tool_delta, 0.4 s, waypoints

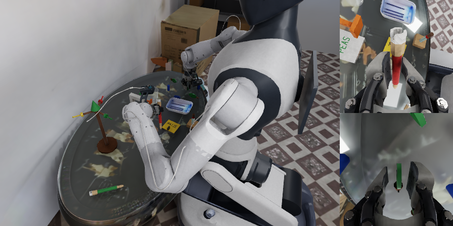R 127 938 1245, -1 99 -13, -90 -6 -44, 31. L -56 743 810, 33 58 74, 94 -29 -19, 15. Camera 958, 0 69 72, 100 0 0

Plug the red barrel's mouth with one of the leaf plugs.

R500501499500500501469 L500500500499500500485
